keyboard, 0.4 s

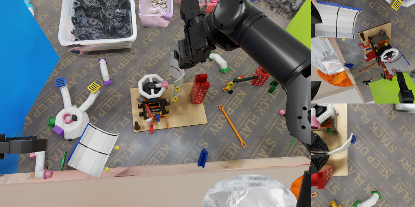R 102 655 449, -4 96 26, 99 1 13, 5. L -274 583 162, 75 61 25, 66 -70 -27, 94. Camera 873, 0 91 42, 100 0 0

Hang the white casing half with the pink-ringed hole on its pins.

R> a16 f4 s14 x5
